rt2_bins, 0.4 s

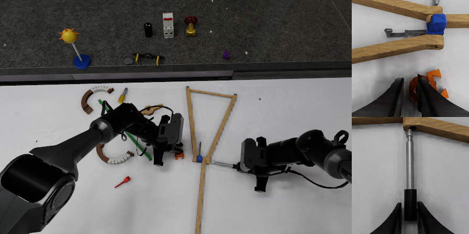R 290 -229 15, 12 50 -86, 97 -24 0, 12. L 362 -43 16, -8 -65 -76, -98 17 -5, 14. Camera 91 -23 710, 48 -2 -88, -5 -100 0

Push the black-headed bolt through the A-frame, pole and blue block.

0 128 128 128 128 128 128 255 128 125 142 124 123 126 220
